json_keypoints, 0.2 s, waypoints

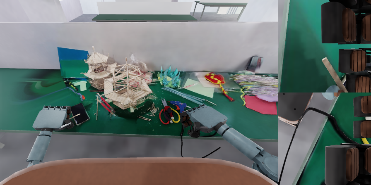R 326 -240 94, -18 4 -98, -98 3 18, 24, tips -73 -78 104, -73 -110 110, -51 -122 109, -14 -81 62, 5 -92 53. L 413 396 48, 18 18 -97, 87 43 24, 4, tips -71 86 96, -67 101 100, -40 98 89, -12 82 61, 8 91 52. Base. Camera 57 -2 596, 72 -1 -70, -1 -100 0
{"right": {"points": [347.3, -244.8, 211.6, 347.3, -240.2, 89.7, 304.0, -239.0, 97.7], "thumb": [-72.9, -77.8, 103.9], "index": [-73.5, -110.0, 110.5], "middle": [-51.4, -121.9, 109.1], "ring": [-14.1, -81.5, 61.6], "little": [5.4, -91.9, 52.8]}, "left": {"points": [391.5, 374.0, 163.8, 423.8, 400.9, 50.8, 403.0, 390.7, 44.9], "thumb": [-70.7, 86.1, 95.6], "index": [-66.9, 101.4, 100.1], "middle": [-40.2, 98.0, 89.0], "ring": [-12.1, 82.4, 60.9], "little": [8.4, 91.3, 52.3]}, "base": [0.0, 0.0, 0.000]}

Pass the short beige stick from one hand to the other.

{"right": {"points": [356.7, -215.4, 200.2, 355.1, -209.7, 78.4, 312.4, -205.5, 87.0], "thumb": [-73.0, -77.1, 104.6], "ring": [-14.1, -81.5, 61.7]}, "left": {"points": [385.7, 351.1, 174.8, 418.9, 376.9, 61.9, 401.2, 369.1, 56.7], "thumb": [-70.8, 85.9, 95.8], "index": [-67.2, 102.2, 100.7], "ring": [-12.1, 82.5, 61.1], "little": [8.4, 91.4, 52.7]}}
